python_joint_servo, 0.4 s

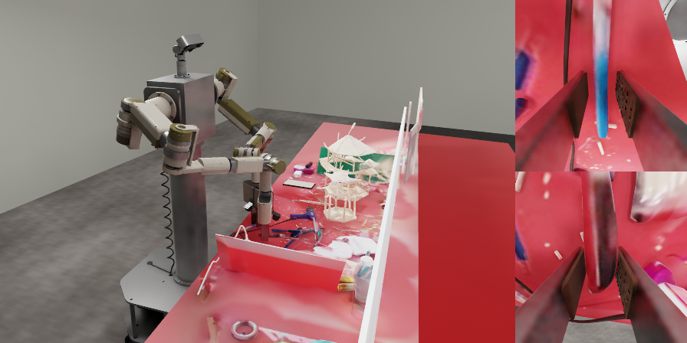R joints -16 55 -88 77 80 39, 450 -245 57, 0 1 -100, 27 -96 -1, 26. L joints 29 105 -70 -61 88 37, 356 -77 16, 0 0 -100, -84 55 0, 26. Camera 938 -1679 866, -32 88 -34, 94 34 0
right.servo_j([-0.279, 0.968, -1.537, 1.350, 1.403, 0.680])
right.gripper.move(0.026)
left.servo_j([0.510, 1.824, -1.228, -1.059, 1.528, 0.654])
left.gripper.move(0.026)

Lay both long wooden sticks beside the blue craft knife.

right.servo_j([-0.282, 0.967, -1.554, 1.344, 1.405, 0.755])
right.gripper.move(0.000)
left.servo_j([0.477, 1.818, -1.253, -1.093, 1.539, 0.646])
left.gripper.move(0.024)
